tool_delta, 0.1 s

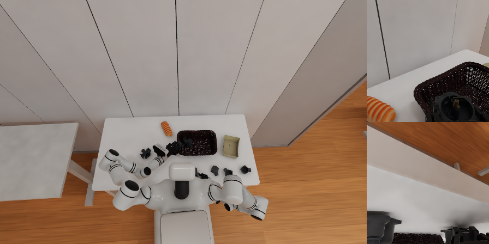R 109 1424 400, -56 49 67, -77 0 -64, 20. L -49 1275 562, 53 46 71, 80 0 -60, 54. Camera 1444, 0 86 51, 100 0 0

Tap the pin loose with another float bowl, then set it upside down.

R502500500500501500480 L500500500500500500459
